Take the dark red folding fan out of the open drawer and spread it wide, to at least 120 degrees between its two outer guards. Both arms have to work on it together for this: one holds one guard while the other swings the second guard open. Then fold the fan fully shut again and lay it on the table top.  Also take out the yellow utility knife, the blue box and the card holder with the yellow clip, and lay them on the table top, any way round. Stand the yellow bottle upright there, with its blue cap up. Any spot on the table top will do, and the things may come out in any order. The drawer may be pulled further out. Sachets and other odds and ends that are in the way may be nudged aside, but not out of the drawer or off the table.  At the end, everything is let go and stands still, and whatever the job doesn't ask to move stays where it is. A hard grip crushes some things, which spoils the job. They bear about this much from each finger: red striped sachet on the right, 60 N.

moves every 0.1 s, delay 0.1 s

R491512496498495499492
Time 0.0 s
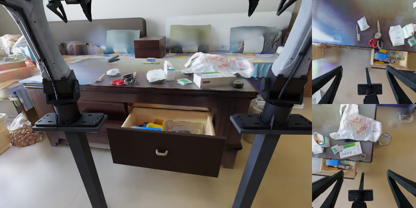C527 R599494418504588547600500492098 L422494427503589546600500493098

R482523491497489497492
R478528489496486496495
R475524488499483495491
R476521490501483494491
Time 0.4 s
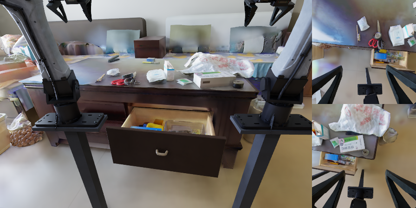C527 R593504414498592540600500503087 L422494427503589546600500493098

R478521491501484494495
R478523491500483494491
R478525492500483494491
R479524492500484494495
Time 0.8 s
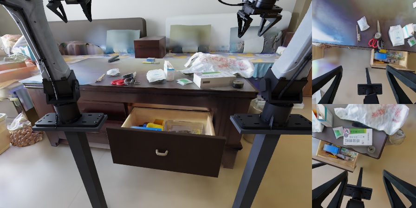C527 R585514410495593536598498520074 L422494427503589546600500493098

R479525491500483494491
R479525491500483494491
R480524492500484494495
R479525492500484494491
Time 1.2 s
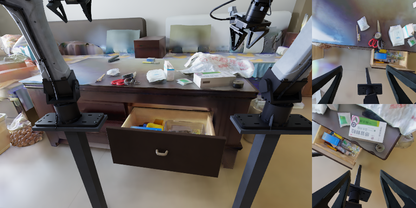C527 R577525406492595530593496537066 L422494427503589546600500493098

R479526492500483494491
R480526492500484494495
R480526492500484495491
R479527492501484495491
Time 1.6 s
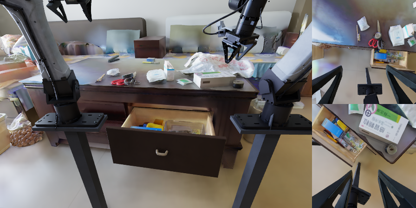C527 R570535402491597524585495553054 L422494427503589546600500493098

R480526492500485495495
R479527492500484495491
R479528493499484495491
R480530493498484495495
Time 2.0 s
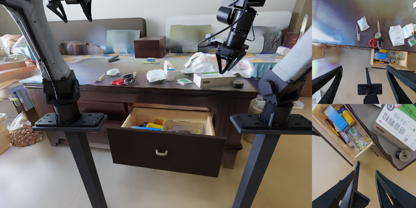C527 R562544398491598520574494567041 L422494427503589546600500493098

R480533493497484495492
R479533493498484495492
R479531493499484495495
R479532492498484495500
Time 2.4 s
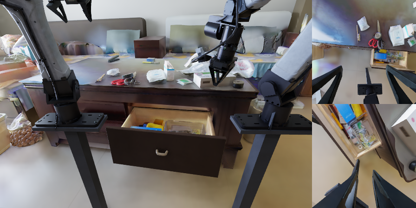C527 R555555394492599513562495578034 L422494427503589546600500493098

R479533493498483495500
R480532493498484496500
R480533492498484496500
R480534492498483496500
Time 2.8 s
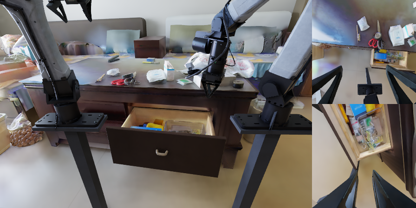C527 R549565391494600507548496588034 L422494427503589546600500493098

R481533492498483496500
R484537493497483496500 L508509497500506499500
R487539493497482496500 L516518494501511499500
R489538494497483496500 L520522492502515498500
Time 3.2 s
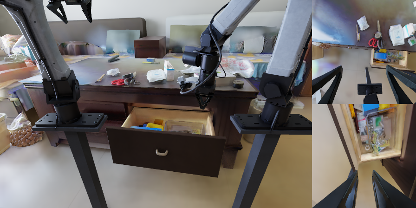C527 R543577390497600503534498594034 L422498426504590543600499492098

R491539493498486497500 L525517492506518498500
R492541494499490499500 L528511495509520497500
R494543494499492499500 L530513496509521497500
R495545494500494500500 L529514497508522497500
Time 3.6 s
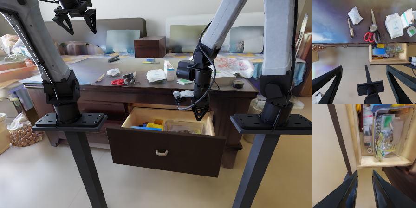C527 R541590388500600500524500597034 L428506421512590541597497477098

R494545496501496501500 L529515498508522497500
R495545497501497501500 L529515498508522497500
R495531498 L523507500508517497500
R495516499 L525510498508519496500
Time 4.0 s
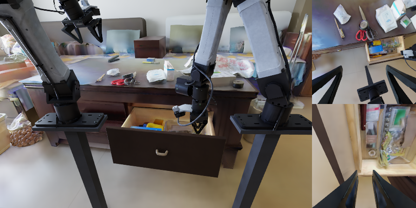C527 R541604386501600499521501598034 L435514419521590539592495461098

R495504500 L529515497509522496500
R499502498 L528515495508520496500
R501502491 L530517495508522496500
R502502486 L531517496509523495500
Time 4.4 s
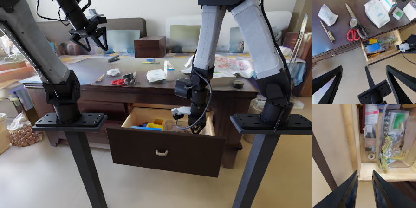C527 R538605388498600502520499598034 L440521417529588537585494448098

R503502486 L527515496508521495500
R502501480 L529517495508522495500
R500501476 L531518496509523495500
R500500478 L528514496508521495500
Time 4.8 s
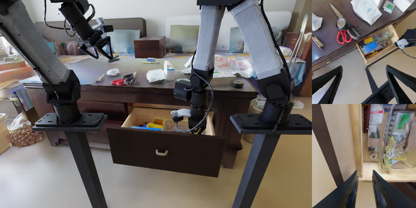C527 R538606384500600503518497598033 L447530414537587532574493433098

R500499472497502499500 L528516496508522494500
R499499462494501500500 L529518497509523494500
R499499461492501500500 L527517496507521494500
R497500457490501501500 L529520495506522494500
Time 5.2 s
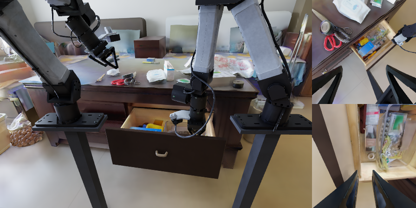C527 R537605381501599510519490598033 L453539411545586526560492421098

R498500455490501500500 L530523496507523494500
R499499460490501501500 L527521496505521494500
R500499462490501501500 L526524495505522494500
R501499466490501501500 L527524497506523493500
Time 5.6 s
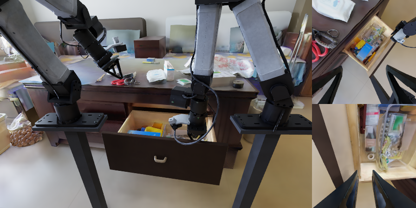C527 R535606374500600510519490598032 L459547410551584519546492412098

R502499471490501500500 L525521496506521493500
R502499475490501500500 L525525495505522493500
R503499478490501500500 L526526497507523493500
R503499479490501500500 L523523496506521493500
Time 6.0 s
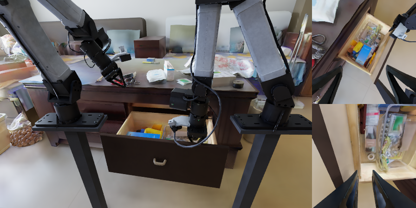C527 R535606372500600510519490598032 L464557409555583510529492405098

R503499479490501500500 L522526496505522493500
R503499479490501500500 L521527499506523492500
R503499479490501500500 L519524498505521492500
R504497482490501500500 L518528496505522492500
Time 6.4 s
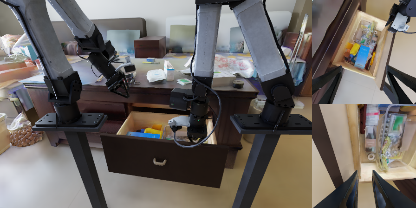C527 R535606372500600510519490598032 L468568408558582500512492401098

R506496486490501500500 L518529496506524491500
R506495486490501500500 L516525496505521492500
R508492493490501500500 L516526497504517493500
R510489499491500500500 L517526501506512492500
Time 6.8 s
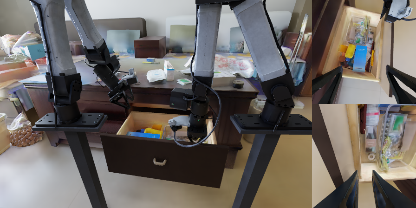C527 R535605372499600508519492598032 L470578407559580492495493400098

R511487505492500500500 L518532501504510493500
R513484510495499501500 L517537500503507494500
R513482510496498503500 L516538499503505494500
R513481510497497505500 L515539500503504494500
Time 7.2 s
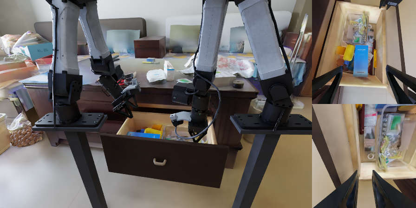C527 R537602376496600505521496598032 L472591407559580489489495401098

R510486504497497503500 L513525500503503494500
R508485502498497506500 L513525500502502494500
R507483501498497509500 L514528502502502494500
R508479504499498513500 L513538500500502495500
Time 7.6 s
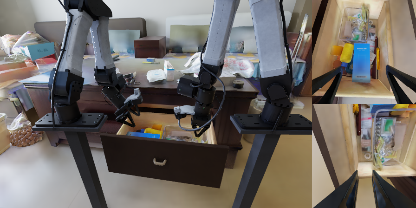C527 R540598378491599504520498598032 L474602408560580491488498401098

R502483506500498511500 L512527499500502495500
R499483505501497512500 L513525502501501495500
R497482506501497514500 L513527503502501494500
R499479507502498516500 L513536501500501495500
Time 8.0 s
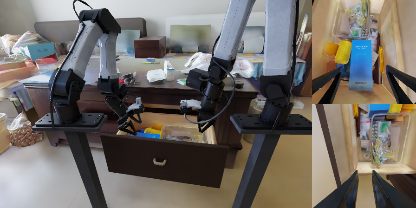C527 R542593380481598505521499598032 L475613408560579491488498401098

R496482507502498514500 L510528496499501496500
R495479507502496516500 L509512496499501496500
R496478507502496518500 L509501498500502496500
R498477509503497518500 L507498497499502496500
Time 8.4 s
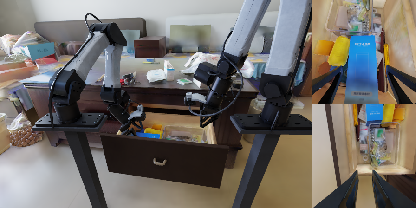C527 R543588383469595508523499597032 L476620408561579492488499401098

R496478506503496517500 L506499495498502496500
R495481504502495515500 L506499492497502497500
R495483502501496514500 L505499492497502497500
R496485501501496512500 L505499492497502497500
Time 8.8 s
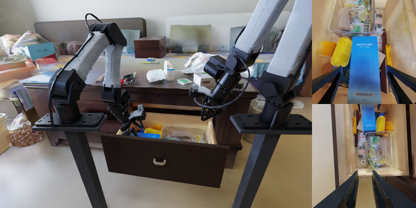C527 R544583386457589512523498597032 L477620409561579492487500401098

R497486499500496511500 L503500493497501498500
R497487499500496510500 L502501495
R498487498500497510500 L501501496
R498489496499497509500 L500500498
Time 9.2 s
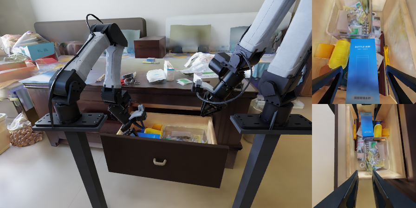C527 R543580388450585513522498598032 L478620408563577490486498401098

R498492495499497507500
R498494494498497505500
R498496494498497504500
R498496494498498503500
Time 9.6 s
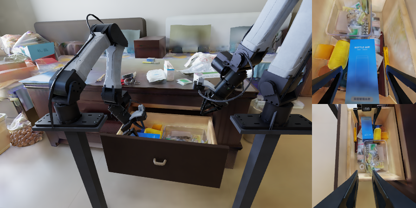C527 R543579388447584513521498598032 L478620407563577490486498401098

R498496495498499503500
R499496495498499503500
R499497496499499503500
R500498497
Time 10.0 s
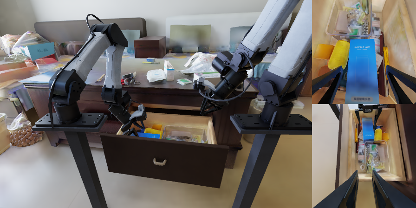C527 R543578387445583512520499598032 L478620407563577490486498401098

R500499497
R500500499
R500500501
hold
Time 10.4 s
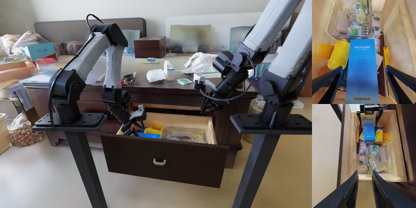C527 R543578386444582511519500598032 L478620407563577490486498401098

hold
L500508502
L500516503
L500522502
L500521503
L501516505
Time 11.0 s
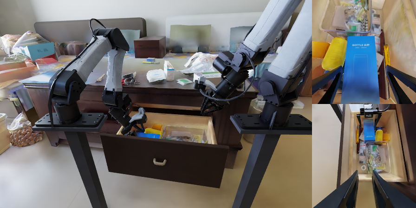C527 R543578386444582511519500598032 L477626406562577488486495401098

L502510506
L502508506
L501509504
L501510503
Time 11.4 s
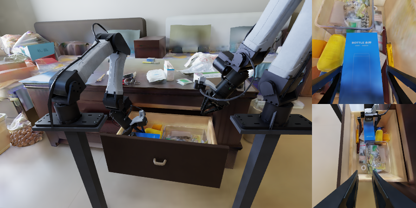C527 R543578386444582511520500598032 L478628408563577488486496401098

L500511503
L500511503
L501508504
L500505503
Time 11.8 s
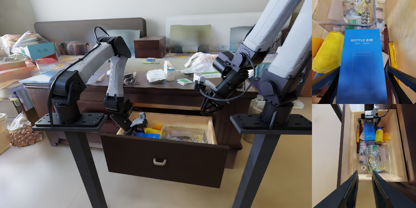C527 R543578386444582511520501598032 L478631408563577488486496401098

L500503503
L500502502
L500502502
L500502502
L500502501
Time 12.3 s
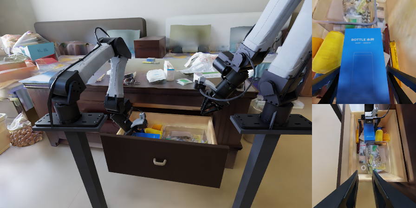C527 R543578387444582511520500598032 L478632408563577489486497401098

hold
hold
hold
hold
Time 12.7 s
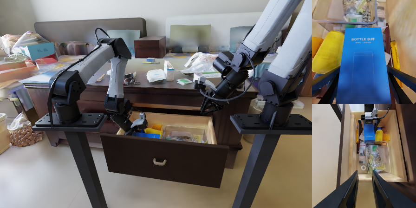C527 R543578387444582511520500598032 L478632408563577489486497401098

L499500500500500500492
L499500500500500500492
L499500500500500500484
L500500500500500500484
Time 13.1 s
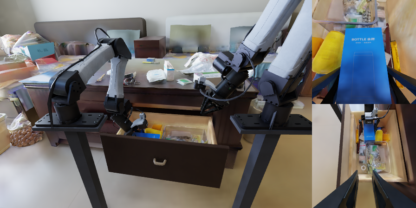C527 R543578387444582511520500598032 L478632408563577489486497401085

L500500500500500500484
L500500500500500500484
L500501500500500500492
L500500500500500500492
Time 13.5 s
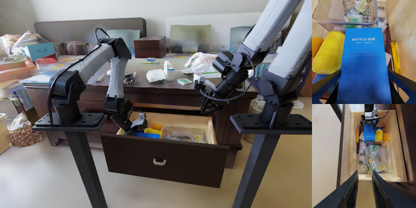C527 R543578387444582511520500598032 L478632408563577489486498401078

L500489499500500500492
L500477500
L501456501
L502436504
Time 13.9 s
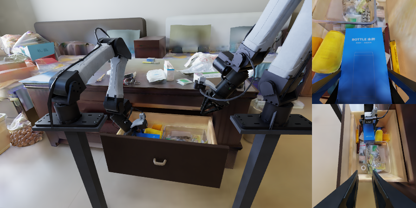C527 R543578387444582511520500598032 L477630406562578489487496401078

L506421509502500498490
L507417510502500497490
L503418501
L498421490497500499490
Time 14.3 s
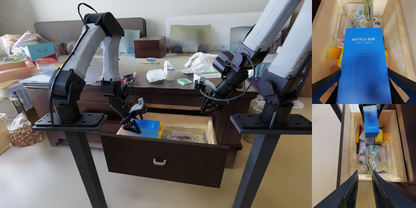C527 R543578387444582511520500598032 L478606411563577494487503401078

L493424484495499500490
L491426483494498500490
L490429485494490500490
L488433485493482500490
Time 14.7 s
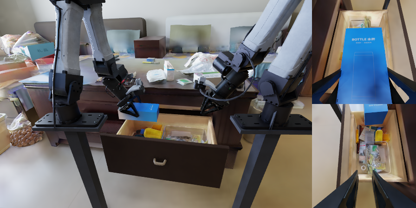C527 R543578387444582511520500598032 L477582409564577496488505401078

L485438485492476500490
L484440488492473500490
L478443495493471500490
L473446501494470500490
